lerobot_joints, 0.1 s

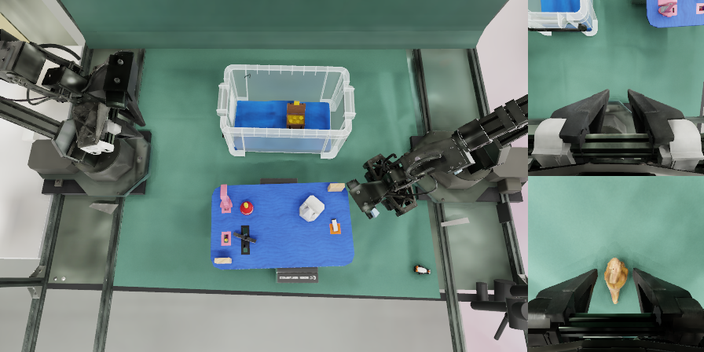R joints 21 -10 57 1 41 -10, -77 -263 21, -2 3 -100, 87 50 0, 44. L joints -14 -45 27 5 84 -14, -34 275 312, 0 -42 -91, -100 -1 1, 21. Camera -302 24 873, 30 2 -95, 2 -100 -1
{"right_j1.pos": 21.5, "right_j2.pos": -10.4, "right_j3.pos": 56.6, "right_j4.pos": 1.3, "right_j5.pos": 40.8, "right_j6.pos": -10.3, "right_grip.pos": 59, "left_j1.pos": -14.4, "left_j2.pos": -45.3, "left_j3.pos": 27.5, "left_j4.pos": 5.4, "left_j5.pos": 83.8, "left_j6.pos": -13.6, "left_grip.pos": 29}

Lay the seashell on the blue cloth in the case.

{"right_j1.pos": 21.4, "right_j2.pos": -9.3, "right_j3.pos": 57.2, "right_j4.pos": 1.3, "right_j5.pos": 39.2, "right_j6.pos": -10.4, "right_grip.pos": 59, "left_j1.pos": -14.4, "left_j2.pos": -45.3, "left_j3.pos": 27.5, "left_j4.pos": 5.4, "left_j5.pos": 83.8, "left_j6.pos": -13.6, "left_grip.pos": 29}
